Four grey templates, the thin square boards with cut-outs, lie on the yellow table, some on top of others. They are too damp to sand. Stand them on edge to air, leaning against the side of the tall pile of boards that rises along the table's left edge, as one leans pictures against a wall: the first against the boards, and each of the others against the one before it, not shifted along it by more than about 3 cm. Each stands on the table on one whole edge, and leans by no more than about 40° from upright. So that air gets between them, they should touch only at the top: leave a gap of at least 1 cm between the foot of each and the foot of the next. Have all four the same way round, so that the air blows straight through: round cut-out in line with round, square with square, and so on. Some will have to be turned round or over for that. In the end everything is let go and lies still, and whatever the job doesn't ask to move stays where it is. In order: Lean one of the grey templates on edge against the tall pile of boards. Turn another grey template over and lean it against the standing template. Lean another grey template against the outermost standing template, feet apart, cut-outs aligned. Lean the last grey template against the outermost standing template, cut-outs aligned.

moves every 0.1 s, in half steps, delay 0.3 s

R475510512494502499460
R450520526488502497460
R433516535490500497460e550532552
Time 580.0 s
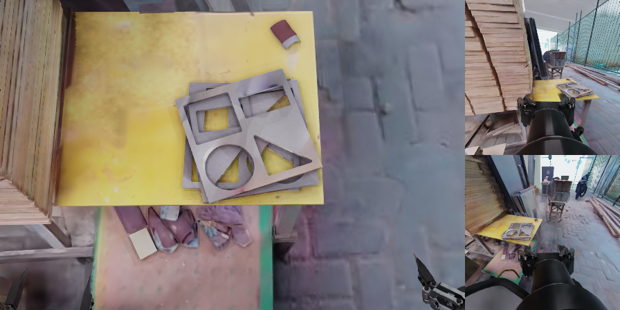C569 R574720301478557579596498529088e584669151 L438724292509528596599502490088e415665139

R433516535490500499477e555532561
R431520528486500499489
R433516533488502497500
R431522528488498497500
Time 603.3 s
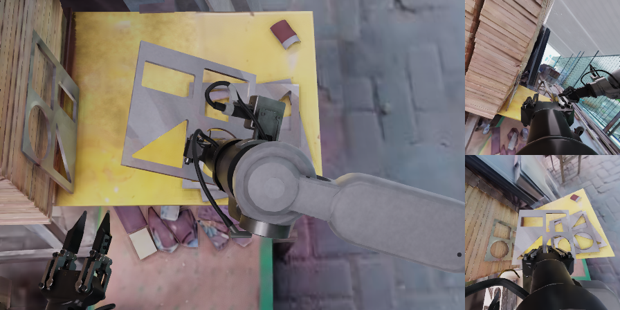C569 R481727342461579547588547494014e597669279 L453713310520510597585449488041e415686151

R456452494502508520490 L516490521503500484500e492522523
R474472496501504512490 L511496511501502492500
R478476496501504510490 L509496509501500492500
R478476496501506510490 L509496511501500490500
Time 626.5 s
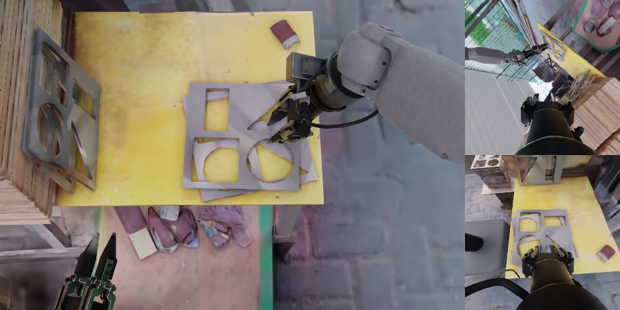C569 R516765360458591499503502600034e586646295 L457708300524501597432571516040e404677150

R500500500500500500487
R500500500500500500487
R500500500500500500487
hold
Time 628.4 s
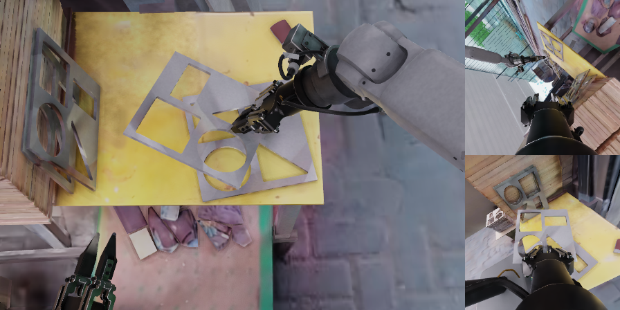C569 R497747355435576498536533587014e593649290 L457708300524501597432571516040e404677150

R449472486482526519490
R447474486482526519490e507508493
R445480485482526519490e502506496
R447488486482524519490
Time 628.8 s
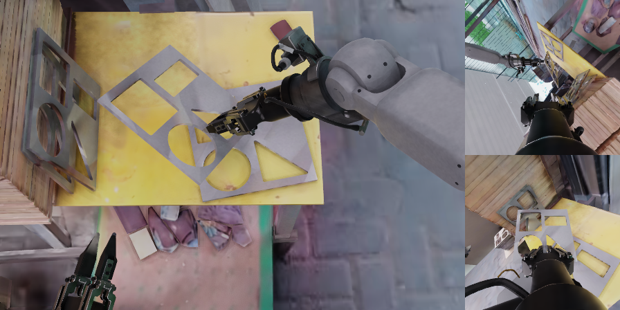C569 R486741353426567502547550573014e596654287 L457708300524501597432571516040e404677150

R447494486480524518490
R445496487480526518490
R441490489482526521490
R439490487482524521490
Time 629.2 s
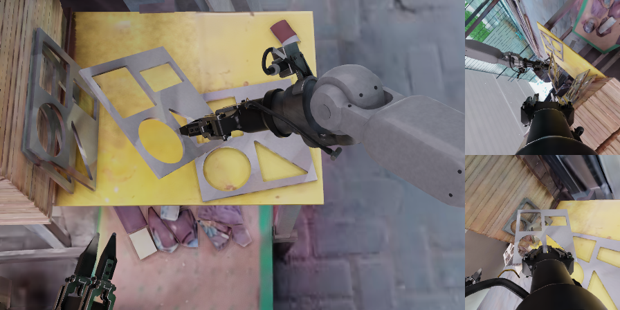C569 R476738351418557509552565555014e596658285 L457708300524501597432571516040e404677150

R441490489482524519490
R439488489482526519490
R441486491480526520490
R439488489480524520490
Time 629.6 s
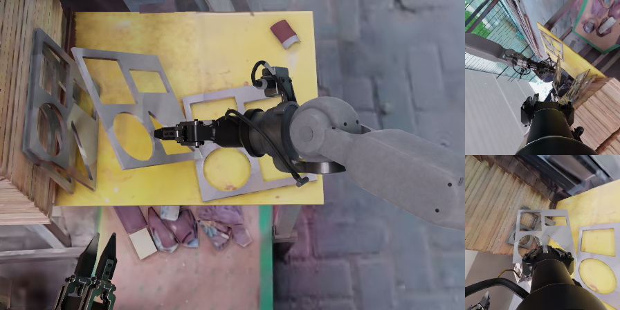C569 R465737350414548518551579535014e595665283 L457708300524501597432571516040e404677150

R440488493482524519490
R440488493482524519490
R442494493487518515490
R448502494491512509490
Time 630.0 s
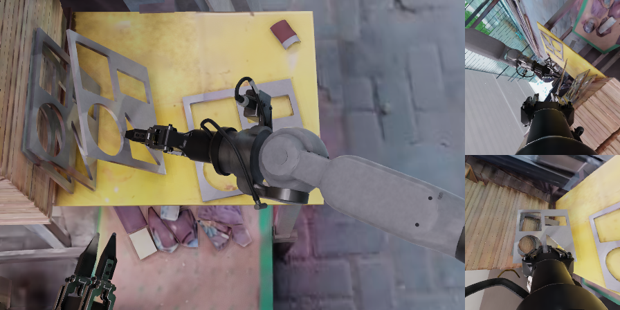C569 R453736349413539530545588513014e591674281 L457708300524501597432571516040e404677150

R462502499494508505490e471534492
R474506502498504504490e477528492
R480508504
R482508504
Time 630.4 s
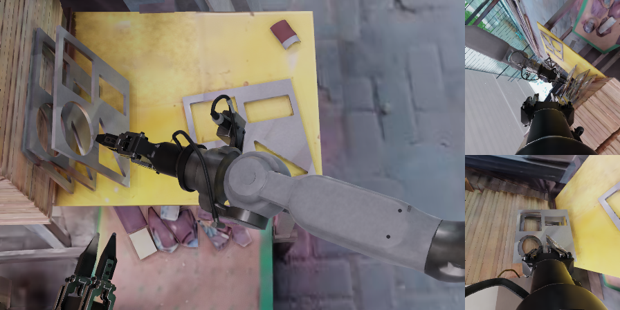C569 R442736347414535537538593500014e585681280 L457708300524501597432571516040e404677150

R484504503
R486504501
R488504501
R488504503
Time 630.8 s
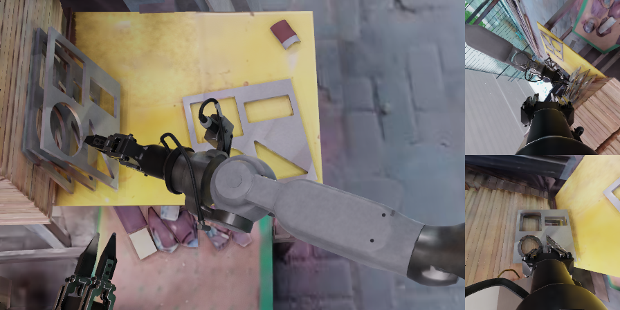C569 R438738348414534537537593499014e581685280 L457708300524501597432571516040e404677150

R488504503
R490502501
R496500502
hold
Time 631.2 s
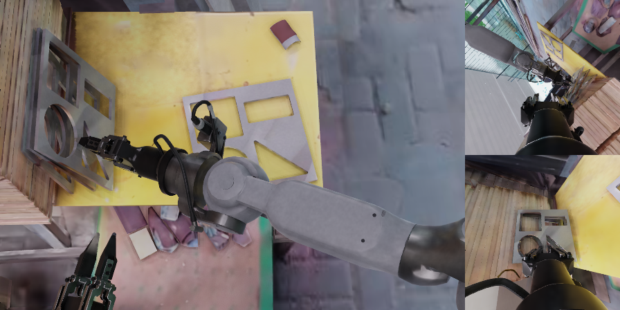C569 R436739348414534537537593499014e578686280 L457708300524501597432571516040e404677150

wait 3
R500502502
R500506500
R500508500
R500510500
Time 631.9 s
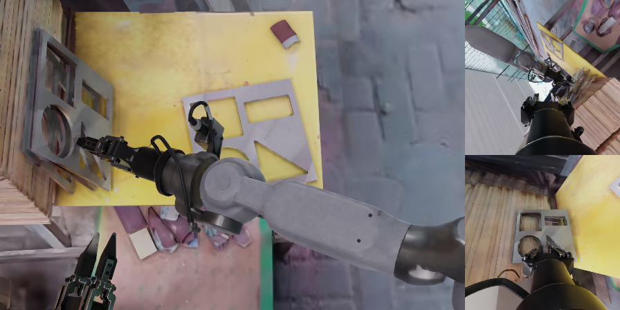C569 R435740348414534538537593500014e577686280 L457708300524501597432571516040e404677150

R500510500
R500512498
R500510496
R500510498
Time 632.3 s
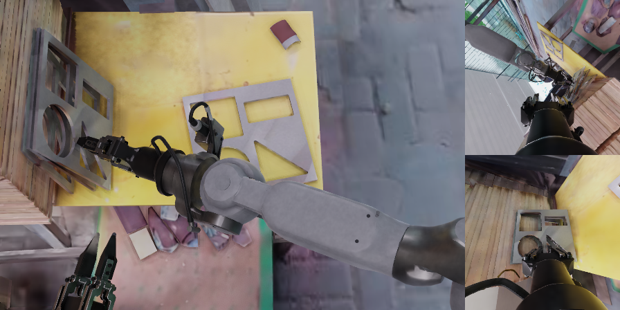C569 R435741348414534538536593500014e577687280 L457708300524501597432571516040e404677150

R500512498
R500500500
R500500500
hold
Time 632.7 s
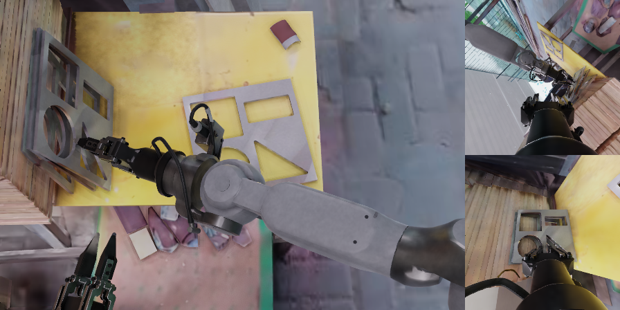C569 R435742348414533538536593500014e576687280 L457708300524501597432571516040e404677150

hold
hold
R500502498500500502520
R500502498500500502520
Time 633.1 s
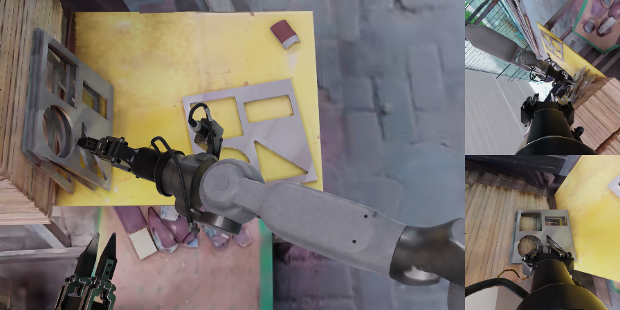C569 R435742348414534538536593500014e576687280 L457708300524501597432571516040e404677150

R502502500500500500517
R502502500500500498505
R514498499
R526492496
R546490498
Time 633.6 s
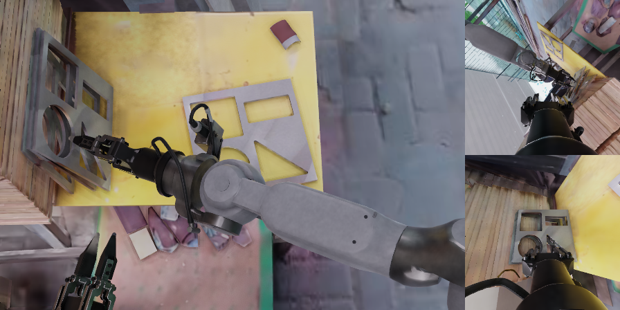C569 R434742348413533538536593500032e577687280 L457708300524501597432571516040e404677150

R556486499
R566488508501500486500
R569494514502498472500e545468496
R541488509503496482500e526480496
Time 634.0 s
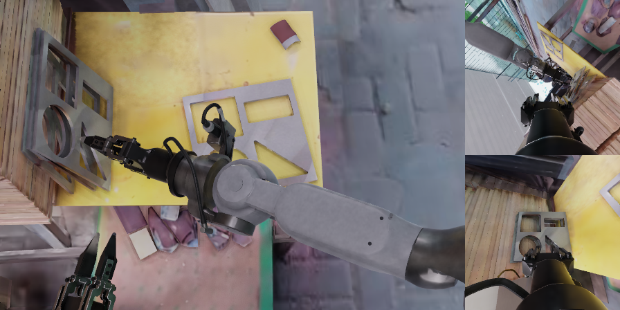C569 R441740348414534538536593500032e582685279 L457708300524501597432571516040e404677150

R543496514503496482500
R559510517503496470500
R546500522504500478500
R543500518504498480500
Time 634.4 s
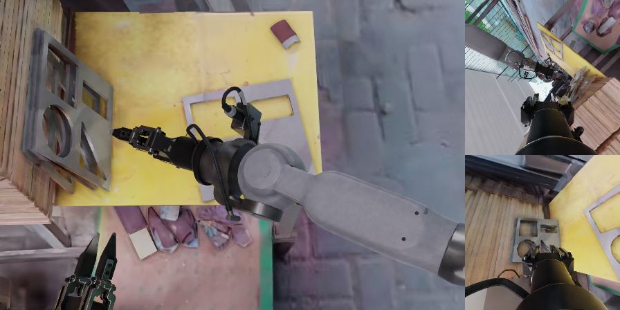C569 R452740350419545537549587502032e589680278 L457708300524501597432571516040e404677150

R559514517503496470500
R548502522504498478500e512486501
R543504518504498480500e508492501
R559518517502498472500
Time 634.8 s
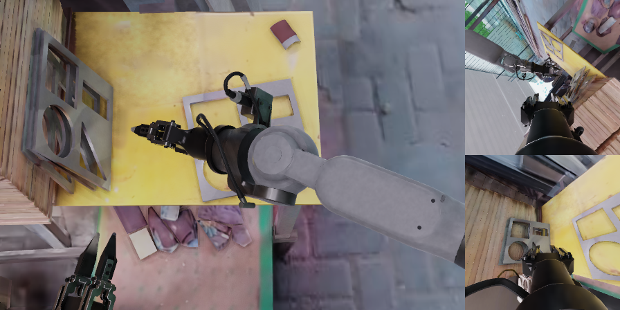C569 R461741352426557536562578504032e592674280 L457708300524501597432571516040e404677150

R546508520502498478500
R546508522504498478500
R562522523503498470500
R544514520502498480500
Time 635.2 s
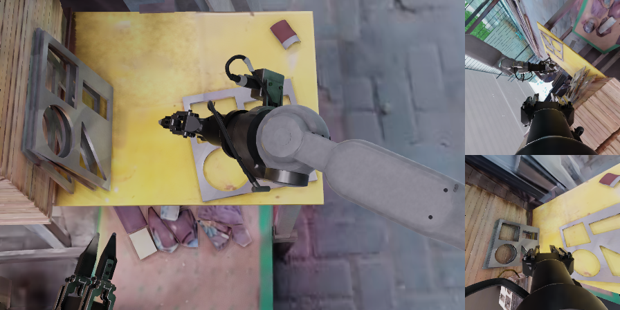C569 R473743358438570536576564507032e594670282 L457708300524501597432571516040e404677150

R544514522504498478500e498496506
R560526521503498470500e493494509
R541514517502498480500
R543514520504498478500
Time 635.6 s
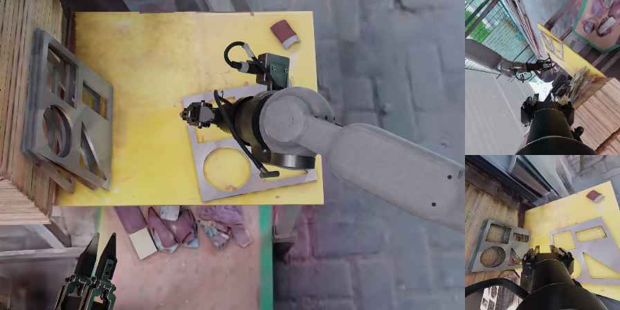C569 R482746361450579536586550510032e593666284 L457708300524501597432571516040e404677150

R556524521503498470500
R541516517502498480500
R537522519504498480500
R543534518502498474500
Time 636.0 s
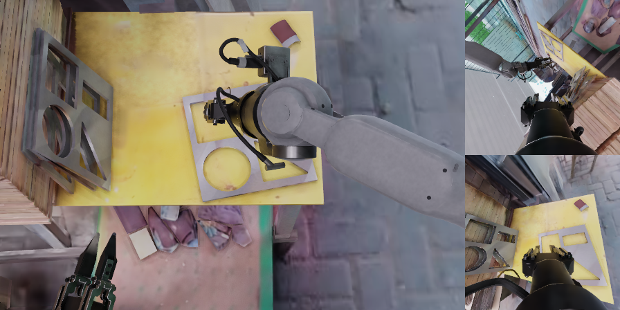C569 R493750365465586537593533512032e592664286 L457708300524501597432571516040e404677150

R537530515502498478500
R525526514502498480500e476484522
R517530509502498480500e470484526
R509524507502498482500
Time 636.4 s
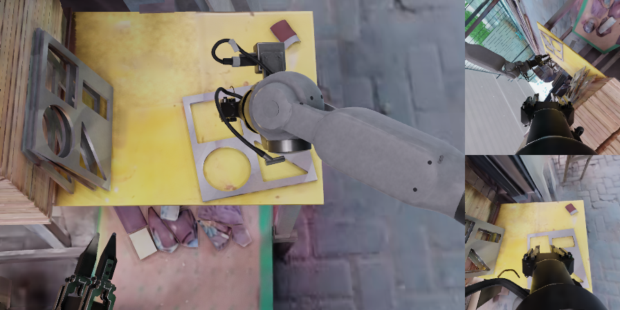C569 R500755368478590538597518514032e588663289 L457708300524501597432571516040e404677150

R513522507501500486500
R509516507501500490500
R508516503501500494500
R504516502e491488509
